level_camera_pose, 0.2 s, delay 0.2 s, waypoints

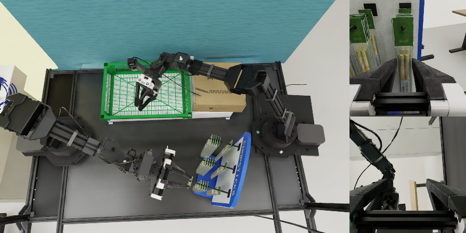R -131 800 319, -48 13 -87, 7 99 11, 55. L 39 754 50, 96 0 -29, -29 0 -96, 21. Camera 1032, 0 95 33, 100 0 0
R467700330452513413507599511055 L510689262596500471471500404021

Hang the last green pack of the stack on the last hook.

R467700330452513413507599511056 L512690261596501471471501404000
